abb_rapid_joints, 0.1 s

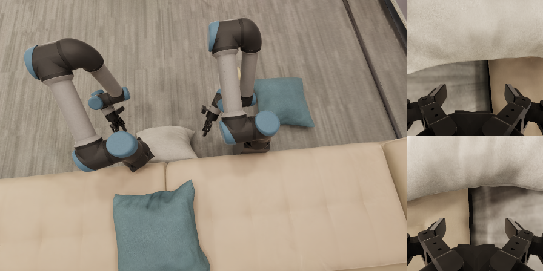R joints -259 -26 139 -158 -59 -83, 139 -59 201, -63 50 -59, 65 -8 -76, 85. L joints -110 -33 121 -126 -99 102, 214 464 203, -74 -29 -60, -65 8 76, 85. Camera -294 10 1534, 30 -5 -95, -15 -99 0
T_ROB_R: MoveAbsJ [-259.1,-25.6,139.2,-157.6,-59.0,-83.5], vmax, fine, tool0;
T_ROB_R: g_MoveTo 84.9;
T_ROB_L: MoveAbsJ [-110.0,-32.6,121.0,-125.9,-98.6,102.0], vmax, fine, tool0;
T_ROB_L: g_MoveTo 84.8;

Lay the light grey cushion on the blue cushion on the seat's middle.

T_ROB_R: MoveAbsJ [-256.9,-21.4,138.9,-162.3,-57.5,-81.7], vmax, fine, tool0;
T_ROB_R: g_MoveTo 85.0;
T_ROB_L: MoveAbsJ [-109.7,-30.4,122.9,-130.1,-98.8,101.9], vmax, fine, tool0;
T_ROB_L: g_MoveTo 84.9;
